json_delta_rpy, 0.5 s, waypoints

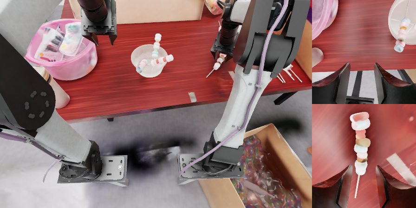R 450 -321 50, 29 -31 -91, -54 -83 11, 42. L 354 146 226, 49 9 -87, 6 -100 -7, 43. Camera -83 -3 566, 50 -3 -87, -3 -100 1

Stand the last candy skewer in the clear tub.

{"right": {"position": {"x": 8.2, "y": -4.3, "z": -21.1}, "rotation": {"roll": -0.4, "pitch": -1.5, "yaw": 0.1}, "grip": 0.49}, "left": {"position": {"x": 1.1, "y": -0.7, "z": -0.8}, "rotation": {"roll": -0.3, "pitch": 0.3, "yaw": -0.2}}}
